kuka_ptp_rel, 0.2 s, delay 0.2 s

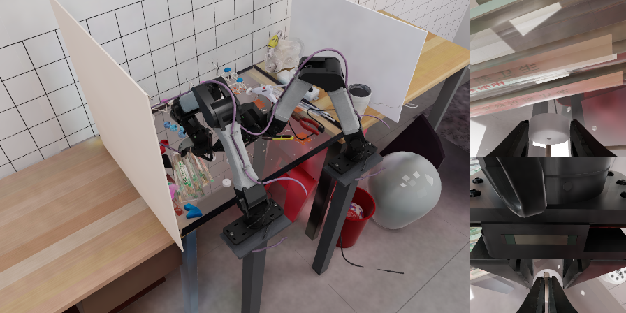R joints 47 117 50 35 -7 -4, 321 147 54, 48 70 -53, 82 -57 -1, 2. L joints -3 124 81 -60 17 -56, 334 166 16, -22 -28 -93, 82 -58 -2, 29. Camera -520 706 1072, 55 -42 -73, -61 -79 0

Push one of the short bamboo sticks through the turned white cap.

R: PTP_REL {A1 0.02, A2 0.43, A3 -0.08, A4 0.59, A5 -0.15, A6 0.30}
R: GRIP(0.0)
L: GRIP(25.6)
